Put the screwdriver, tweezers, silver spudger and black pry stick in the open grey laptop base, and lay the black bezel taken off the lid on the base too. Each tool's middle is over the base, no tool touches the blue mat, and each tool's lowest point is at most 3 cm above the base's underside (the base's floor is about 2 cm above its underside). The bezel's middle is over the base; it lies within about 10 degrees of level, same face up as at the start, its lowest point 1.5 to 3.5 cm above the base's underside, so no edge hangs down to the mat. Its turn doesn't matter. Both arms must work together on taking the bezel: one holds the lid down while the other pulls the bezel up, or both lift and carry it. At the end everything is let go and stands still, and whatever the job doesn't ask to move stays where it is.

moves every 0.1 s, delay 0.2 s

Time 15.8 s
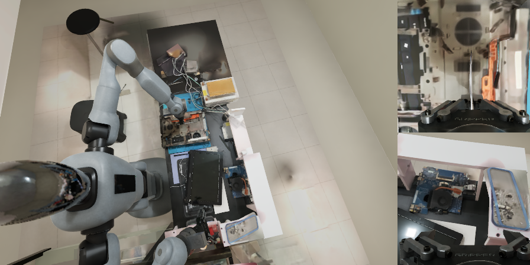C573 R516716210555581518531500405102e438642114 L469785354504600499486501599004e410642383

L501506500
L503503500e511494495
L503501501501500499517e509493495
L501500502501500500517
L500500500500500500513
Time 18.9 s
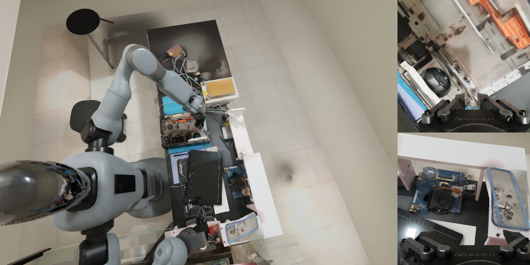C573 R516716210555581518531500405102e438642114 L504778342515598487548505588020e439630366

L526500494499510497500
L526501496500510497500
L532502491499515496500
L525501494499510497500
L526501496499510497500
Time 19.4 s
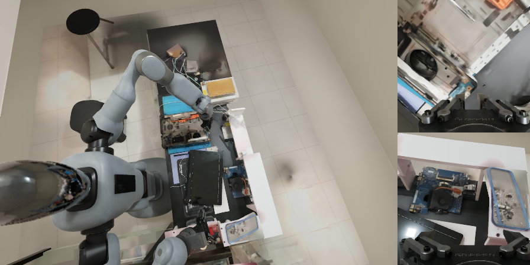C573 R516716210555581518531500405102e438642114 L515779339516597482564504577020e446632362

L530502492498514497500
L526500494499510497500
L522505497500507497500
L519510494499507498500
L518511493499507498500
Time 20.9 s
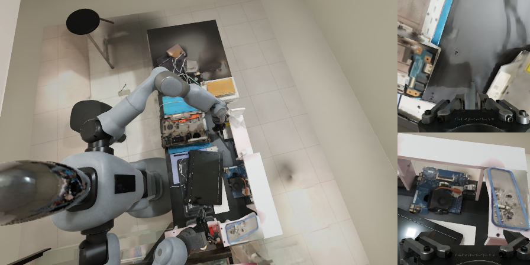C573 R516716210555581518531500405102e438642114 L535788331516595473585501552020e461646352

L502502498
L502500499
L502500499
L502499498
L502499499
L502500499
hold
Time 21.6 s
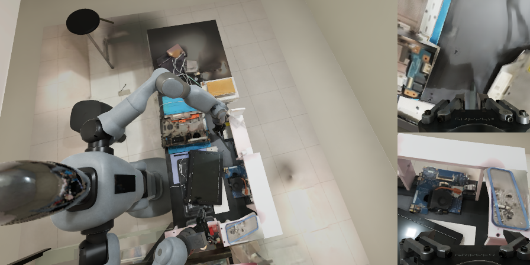C573 R516716210555581518531500405102e438642114 L535789330516595473585501552020e462648352

hold
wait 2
L501504499
L503507498
L503508497
L504507498
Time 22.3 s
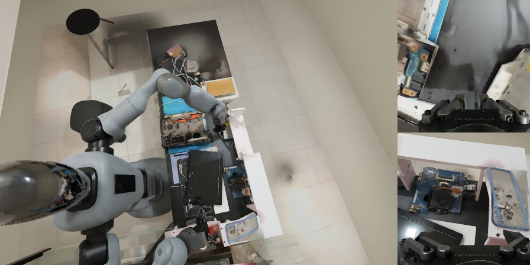C573 R516716210555581518531500405102e438642114 L536790330516595473585501553020e462648351

L503507498
L502506498
L502505498
L502505499
L501504500500500499491
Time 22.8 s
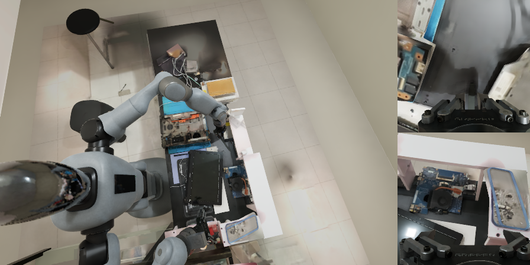C573 R516716210555581518531500405102e438642114 L537794329516595473585501553020e464652350

L499503500500500500491
L497503500500501501483
L497503500500501500487
L498502501500500500495
L498502501
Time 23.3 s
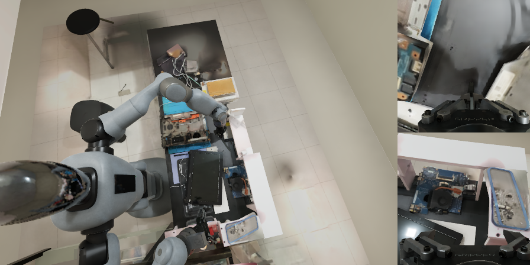C573 R516716210555581518531500405102e438642114 L538795328516595472585500552006e464653350

L497502501
L497502501
L496492504
L494483507
L491470517
L486465525
L487472524
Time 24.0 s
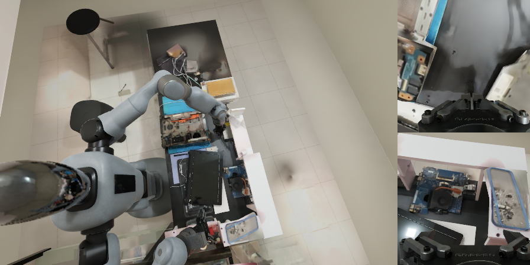C573 R516716210555581518531500405102e438642114 L536791331516595473585501552004e462649352

L490480515
L496489505
L500495501
L501498498
L502497499
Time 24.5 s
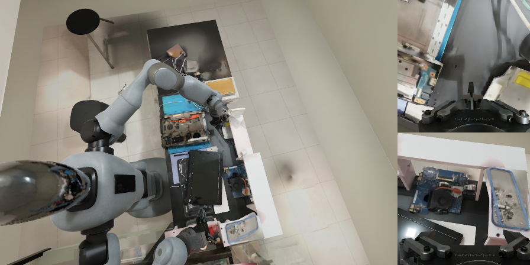C573 R516716210555581518531500405102e438642114 L531781340516595473585501553004e455641357

L502497499
L502497499
hold
hold
hold
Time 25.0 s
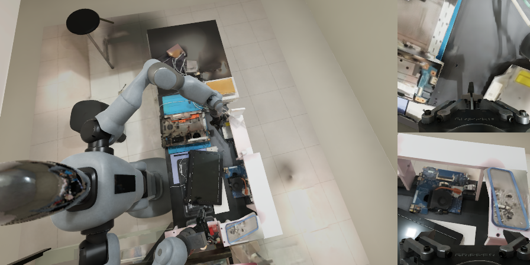C573 R516716210555581518531500405102e438642114 L531780339516595472585501552004e455640357

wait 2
L493500501500497500497
L486499502500493500497
L474499502500487500497
L467499501499484500497
L461500499498483501497
L460499499499483500497
L461498498499483500497
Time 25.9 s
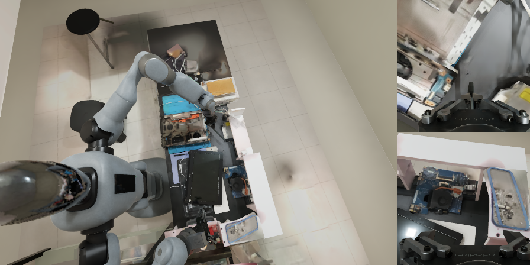C573 R516716210555581518531500405102e438642114 L522779342523595477573499568004e446635364

L460499497498483501497
L461499499499483500497
L461499499499483500497
L461499497498483501497
L462498498499483500497
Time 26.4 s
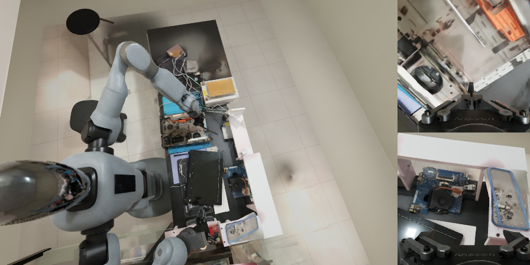C573 R516716210555581518531500405102e438642114 L506778344530594485550498587004e430632373

L463498499499483500497
L462498498498483500497e471500508
L463498499499483500497e473499506
L462498499499483500497
L463498498499483500497
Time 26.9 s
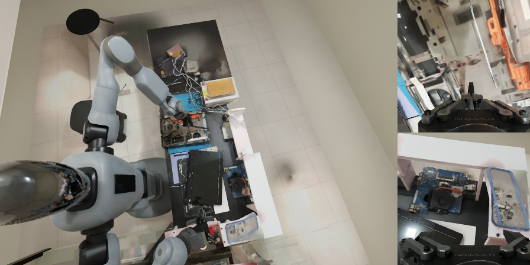C573 R516716210555581518531500405102e438642114 L487777346534594494519499598004e413632379

L464499499499484500497
L477500497499490500497
L487510497499495501497
L494516500499497500497
L494518501500497500497
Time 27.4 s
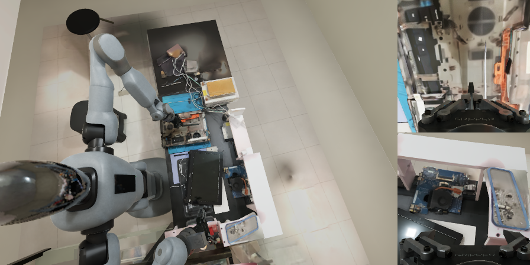C573 R516716210555581518531500405102e438642114 L470777347535594503491500600004e403632381

L496514502500497500497
L497511501
L500508502
L501507501
L501507501
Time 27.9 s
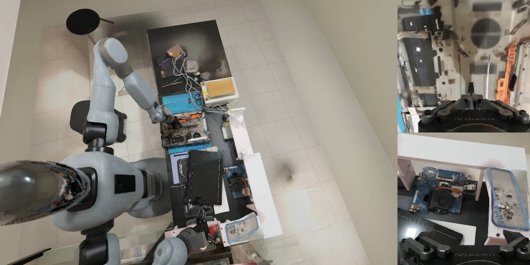C573 R516716210555581518531500405102e438642114 L468784347535594504487501599004e402640384

L500507502
L500506502
L501506502
L501504501
L501502501501499500522
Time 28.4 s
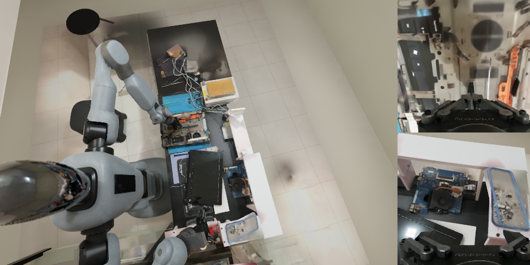C573 R516716210555581518531500405102e438642114 L468787347535594503487501599004e401644386

L501500501501499500522
L500500500500500500516e504498499
L500500500500500500505e504497499
hold
hold
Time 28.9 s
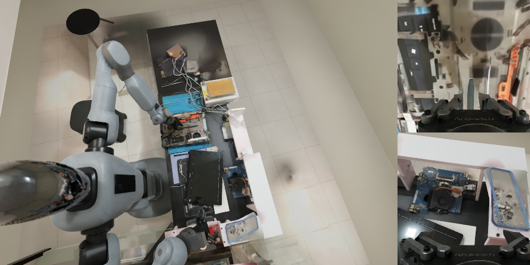C573 R516716210555581518531500405102e438642114 L468788347535593505487500599024e401645386

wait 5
L500489500
L500478500
L498470512499499500500
L494467525499497501500
L494480536501495501500
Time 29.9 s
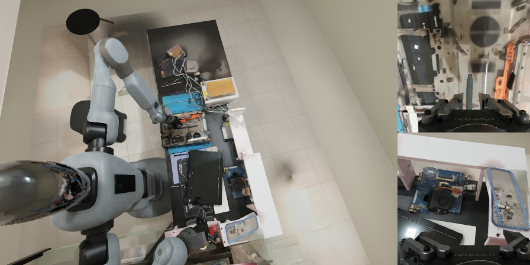C573 R516716210555581518531500405102e438642114 L468783348535593505486500599025e402640384

L493494536500495502500
L492501538499495502500
L498499526501497501500
L495500525501496501500
L495499530499496501500
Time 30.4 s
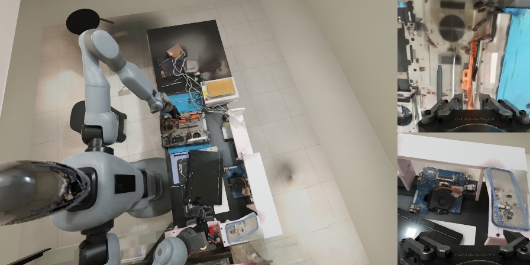C573 R516716210555581518531500405102e438642114 L465775364532594506479501598025e400622376

L493499540500495502500
L497499527501497501500
L497500525500497501500
L494500530499496501500
L493499541501494501500
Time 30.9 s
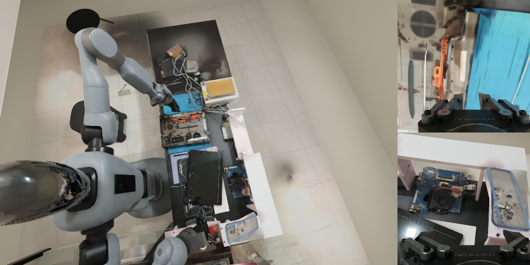C573 R516716210555581518531500405102e438642114 L463775377530595507473502596025e400620375

L496499526501496501500
L496499525500497501500e504498498
L495499530499496501500e504499499
L492499541500495502500
L495500526500497501500
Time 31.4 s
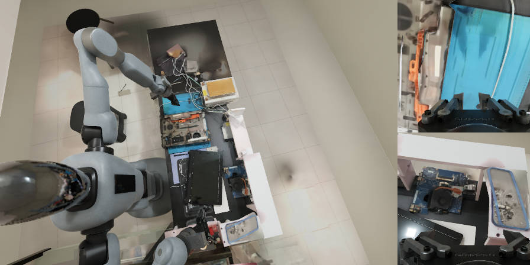C573 R516716210555581518531500405102e438642114 L461775390528596508466502594025e400619375

L495500526500497501500
L494501529499496502500
L493500540501494502500
L496500525501496501500
L495500524500497501500
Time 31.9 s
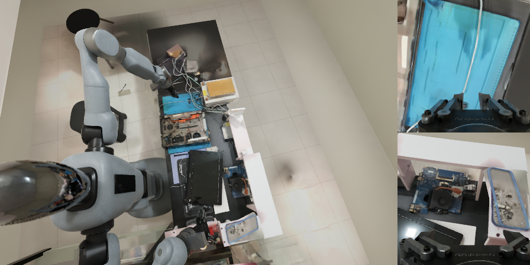C573 R516716210555581518531500405102e438642114 L459774406525596509460502591025e400620375

L493500530499496501500
L492499540500495501500
L495500526500497501500
L495500524500497501500
L496500524499496501500
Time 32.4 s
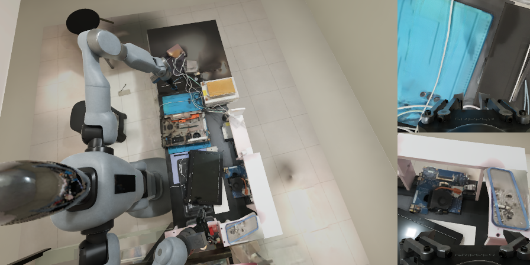C573 R516716210555581518531500405102e438642114 L456774419523597510454502589025e400623377

L496499526500496501500
L498498521
L498499517500498501500
L498500511
L499500508
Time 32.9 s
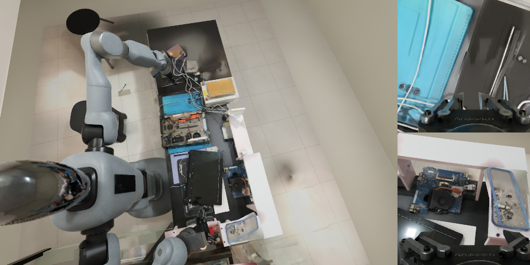C573 R516716210555581518531500405102e438642114 L454774430520597511449501586025e401627379

L499500507
L498500508500499500500
L499500507e505501500
L498501506e506501500
L499500506500499501500
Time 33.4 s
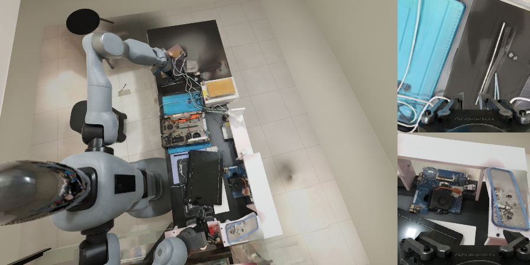C573 R516716210555581518531500405102e438642114 L454774435519597511448501585025e401629380

L500499507
L500499505
L499501502
hold
hold
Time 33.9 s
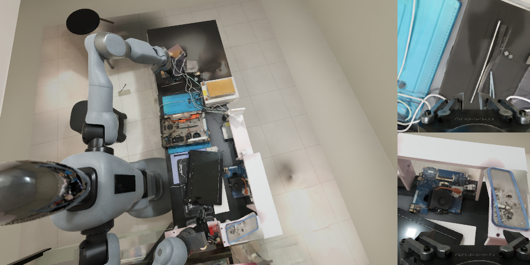C573 R516716210555581518531500405102e438642114 L453774437519598512446500584025e403630380

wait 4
L499503510
L499507519
L499510526500501500500
L500510526
L500508524501501499500
L501506519e507513503
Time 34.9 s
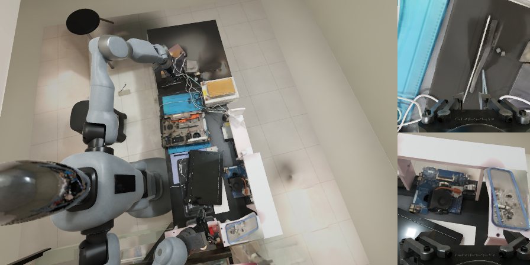C573 R516716210555581518531500405102e438642114 L453778444518598510448501585025e402636383

L501504515e510509502
L501502509
L502503505
L501506502
L500507502
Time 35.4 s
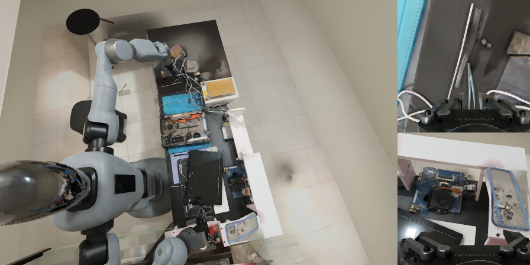C573 R516716210555581518531500405102e438642114 L453781451519598510449501586025e404642385

L501506502
L501505502e508503500
L501505502e510502499
L502504502
L502502501
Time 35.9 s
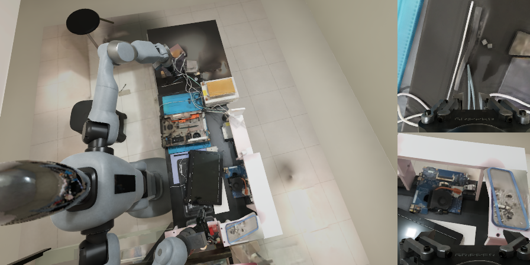C573 R516716210555581518531500405102e438642114 L453784451519598510448501586025e405645385

hold
hold
hold
L501505501
L502509501
L500507502
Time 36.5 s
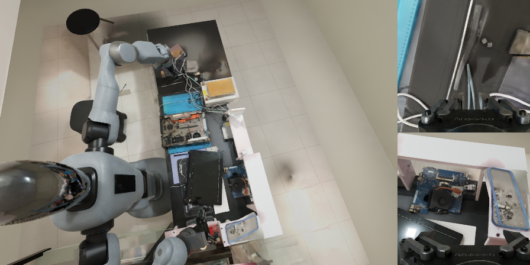C573 R516716210555581518531500405102e438642114 L454785451519598510449501586025e406646385

L501505502
L501505502
L501506502500499501500e508503499
L501505502e509503499
L502504501
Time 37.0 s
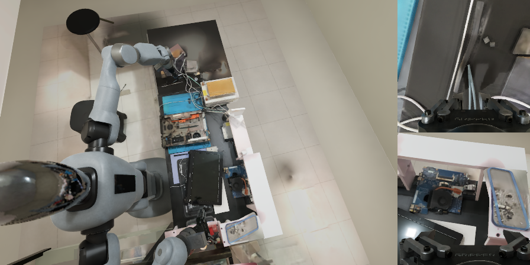C573 R516716210555581518531500405102e438642114 L454789452519598510448501586025e407650386

L502503501
L502503501
L502504501
L501502500
L499502499
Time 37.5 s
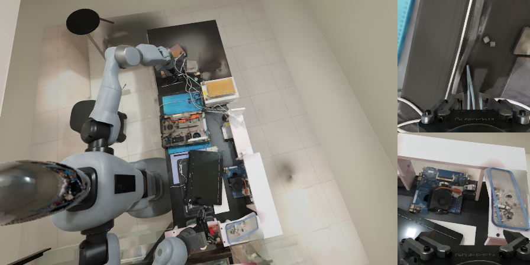C573 R516716210555581518531500405102e438642114 L455791452518598510448501585025e409651386

L498502498
L498502498
L498502498
L498502498
L498502498
L498502498
L498502498
L498502498
L498502498
L498502498
L498502498
L498502498500500500491
L498502498500500500491
L498502498500500500478
L498502499500500500482
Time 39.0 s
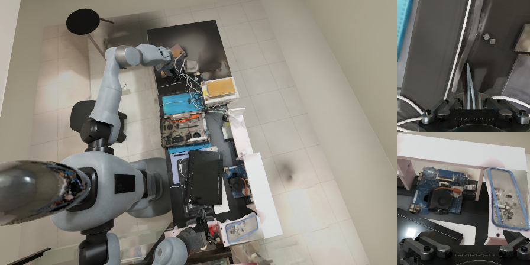C573 R516716210555581518531500405102e438642114 L456791453519598511448501585020e409652386

L498501499500500500490
L498501499500500500490
L499501499500500500490
L493497496
L487493492
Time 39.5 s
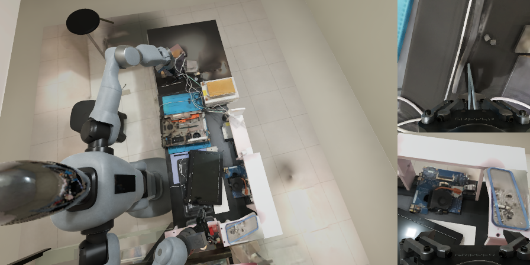C573 R516716210555581518531500405102e438642114 L455791452519597511448501586011e409651386

L490478494
L497464496
L503464500
L501474500
L500488499
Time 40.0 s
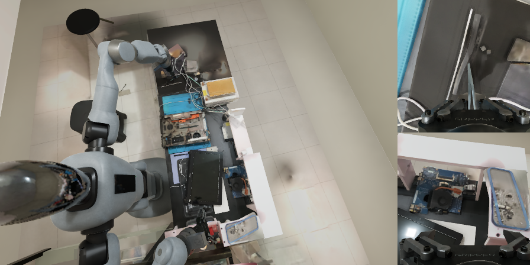C573 R516716210555581518531500405102e438642114 L451782450519598511448500585011e407642384

L503494500e506496497
L502498500e505498498
L502497502
L502498502
L502498502
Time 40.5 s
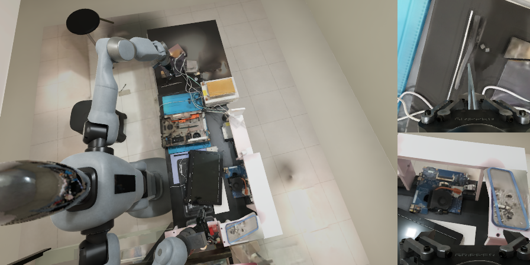C573 R516716210555581518531500405102e438642114 L450778449519598511448501585011e409637382

L502498502
L502498501
L502498501
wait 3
L501500489
L501500478500502500490
L501501466499504500490
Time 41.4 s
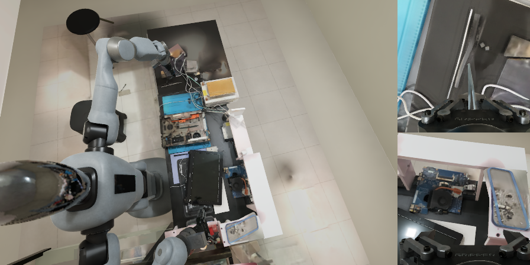C573 R516716210555581518531500405102e438642114 L451777449519597511448500585011e409636382

L500502461499504501490
L501502459499503501490
L501502459499503500490
L499503459499504500490
L499503459499504500490
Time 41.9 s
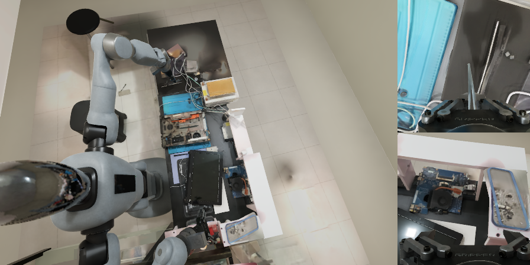C573 R516716210555581518531500405102e438642114 L453776434520597511453500588011e410628378

L499502473
L499501474499502500490
L500500469500503500490
L502501460499504500490
L500502473
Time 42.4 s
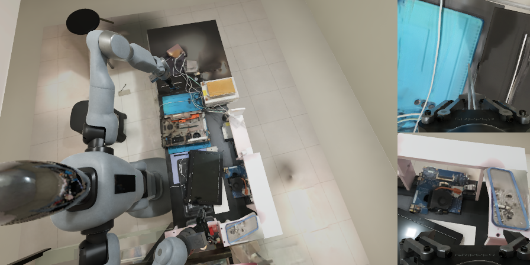C573 R516716210555581518531500405102e438642114 L453776419522597509459500591011e410622374

L500501474500502500490
L502500469501503500490
L502501459499504500490
L501501473
L501500474499502500490
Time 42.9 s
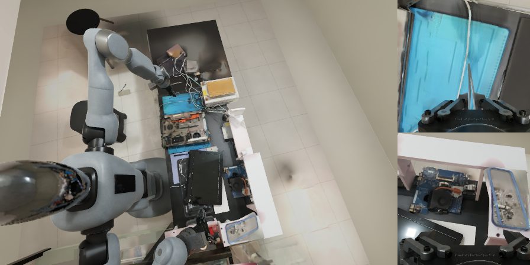C573 R516716210555581518531500405102e438642114 L454776404522597509463500593011e411617371

L502499469500503500490
L504500459499504500490
L501501473
L501500474499502500490
L502500469501503500490
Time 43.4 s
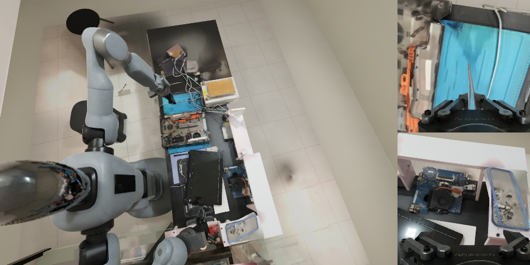C573 R516716210555581518531500405102e438642114 L455776389523597507468501595011e412615369

L503500459500504500490
L500501473499503500490
L500500474499503500490
L501500469500503500490
L502500459499504500490
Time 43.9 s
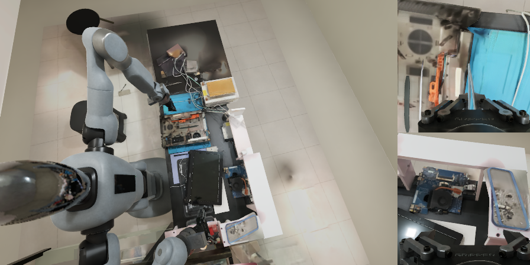C573 R516716210555581518531500405102e438642114 L456776376524597506473500596011e413613368

L500501474e508499497
L500500474499503500490e508500497
L501500468500503500490
L501500459500504500490
L499500474
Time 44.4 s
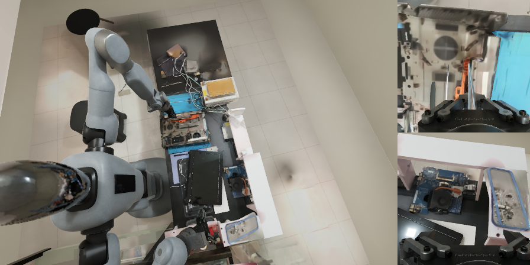C573 R516716210555581518531500405102e438642114 L457776364524597505477500597011e416613367

L499500474499503500490
L501500469500503500490
L501501461499504500490
L500501474
L499510484
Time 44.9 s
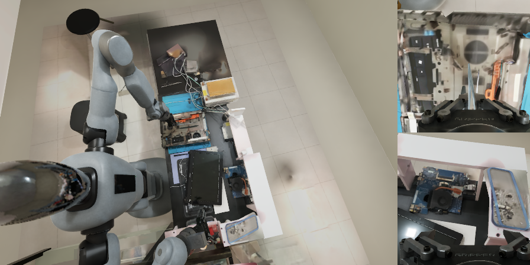C573 R516716210555581518531500405102e438642114 L458776347525597505483500599011e419616368

L499517490
L499518491500501501490
L501514493
L502511494
L501506497
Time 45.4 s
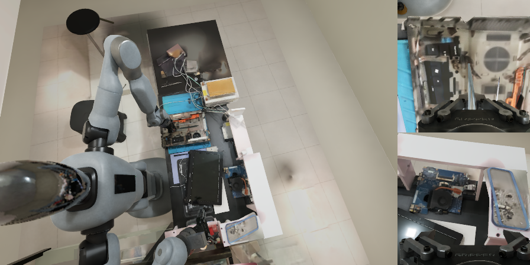C573 R516716210555581518531500405102e438642114 L458782340525597503485500599011e425624371

L501506499
L501507500
L500507500
L501506501
L500505500
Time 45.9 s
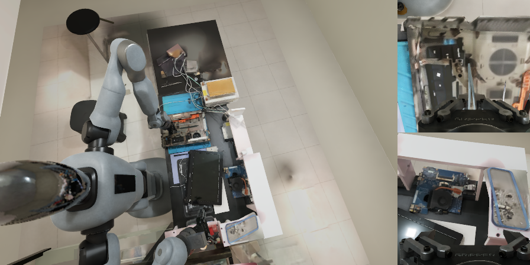C573 R516716210555581518531500405102e438642114 L458786338524597503485500599011e428629372

L500505500
L500505500
L501503501500501499514
L501501500500501499510
L499500500500500500507
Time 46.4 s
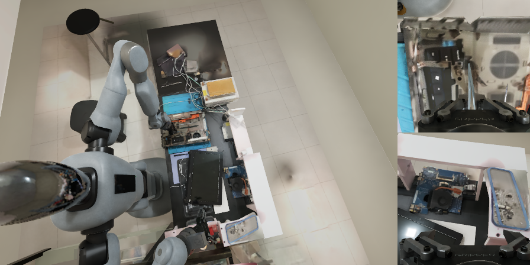C573 R516716210555581518531500405102e438642114 L458788338525597503486500599011e429631373

hold
hold
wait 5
L500489500
L500477500
L504471484499500502500
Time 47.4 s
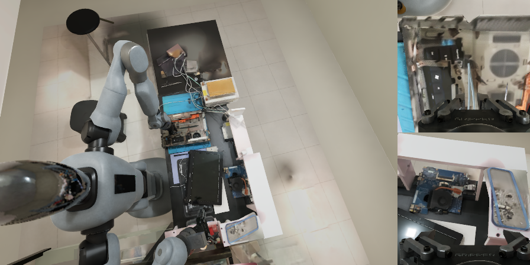C573 R516716210555581518531500405102e438642114 L458788339525597503486500599019e429631373

L505472470499500505500
L510484462499502505500
L510497462499502505500
L509504463498501506500
L508503478499501503500
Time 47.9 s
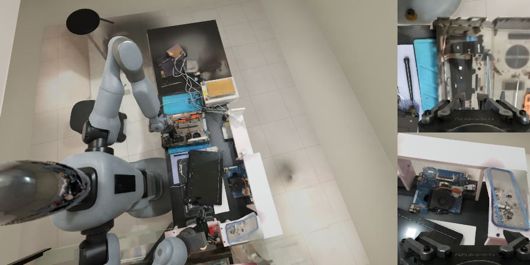C573 R516716210555581518531500405102e438642114 L459777328518598503485500599019e429623368

L509503478500501503500
L508504470499500505500
L512503463499502504500
L508502479
L508505480499501503500
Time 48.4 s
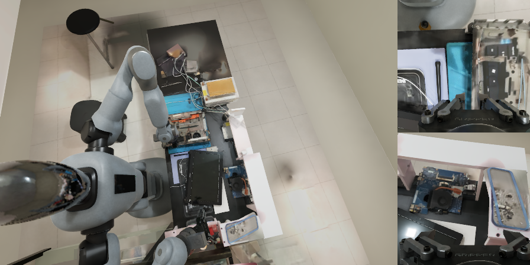C573 R516716210555581518531500405102e438642114 L462779313508600501486500599019e443627362

L506507479499500504500
L510507478499501502500
L507506482500500502500
L505504485500500502500
L505506492e507509498
